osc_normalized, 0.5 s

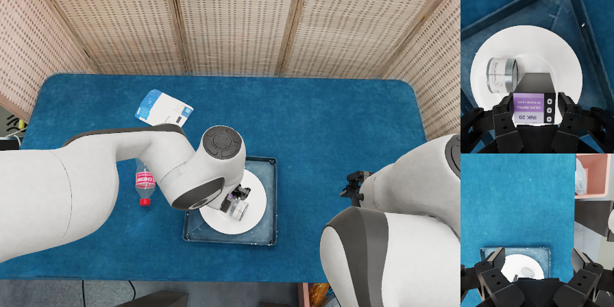R 331 -242 301, 1 0 -100, -100 -2 -1, 85. L 415 17 98, 0 -1 -100, 38 93 -1, 55. Camera 216 -14 875, 37 4 -93, 10 -99 0

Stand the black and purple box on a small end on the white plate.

[0.000, 0.000, 0.000, 0.000, 0.000, 0.000, -1.00, -0.002, 0.000, 0.001, -0.001, 0.008, 0.002, -0.77]
